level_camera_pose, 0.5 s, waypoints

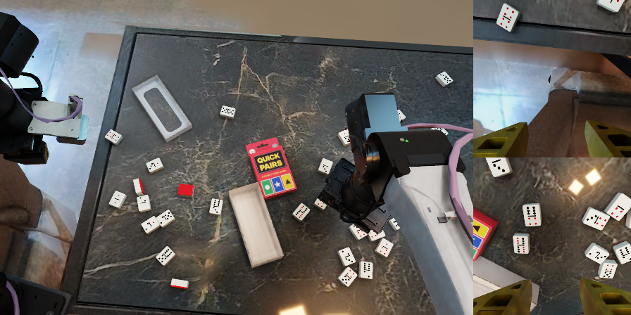R 176 609 157, 0 100 4, 79 2 -61, 35. L -325 584 265, 1 100 4, 5 4 -100, 41. Camera 729, 0 93 37, 100 0 0
R544652289500600504579502439035 L419646316501600504505504400041

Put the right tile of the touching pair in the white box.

R532666294500600499574500433034 L423652312499600499493499400040
